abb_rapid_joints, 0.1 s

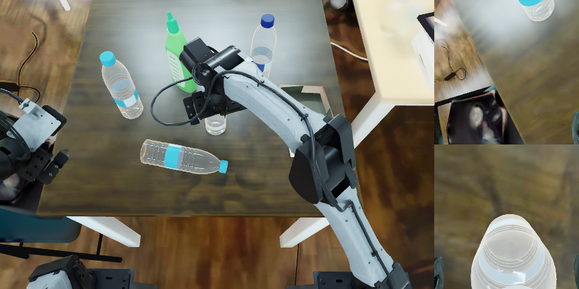R joints 40 143 137 -71 5 20, 418 26 67, 22 8 -97, 34 -94 0, 98. L joints 18 54 53 -47 9 53, 268 368 207, 68 5 -73, -44 -77 -47, 98. Camera -3 7 749, 43 1 -90, 1 -100 -1
T_ROB_R: MoveAbsJ [40.4,143.3,136.7,-70.5,5.0,19.7], vmax, fine, tool0;
T_ROB_R: g_MoveTo 98.2;
T_ROB_L: MoveAbsJ [17.8,54.0,53.3,-46.9,9.4,53.1], vmax, fine, tool0;
T_ROB_L: g_MoveTo 98.1;

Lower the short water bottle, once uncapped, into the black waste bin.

T_ROB_R: MoveAbsJ [40.1,143.9,135.4,-68.8,4.9,19.8], vmax, fine, tool0;
